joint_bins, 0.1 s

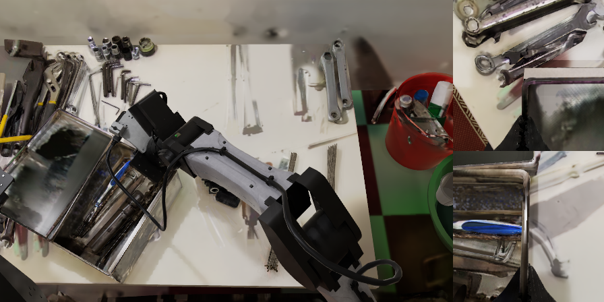R joints 44 132 107 -30 -11 -14, 393 202 64, 27 53 -81, 88 -47 -1, 2. L joints 36 97 80 -63 -7 -26, 266 451 123, 7 21 -98, 89 -46 -4, 2. Camera -6 11 855, 46 2 -89, 0 -100 -3

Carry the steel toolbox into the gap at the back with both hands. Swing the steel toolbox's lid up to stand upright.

128 128 128 128 128 128 0 118 113 120 128 117 120 0
